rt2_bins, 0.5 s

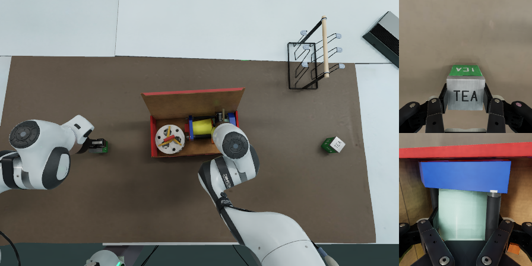R 611 -85 37, 32 2 -95, -95 -6 -32, 75. L 521 412 59, 0 0 -100, 10 -99 0, 51. Camera 458 11 882, 15 -2 -99, 1 -100 2

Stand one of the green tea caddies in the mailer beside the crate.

0 127 129 129 130 127 128 0 128 128 128 128 128 128 225
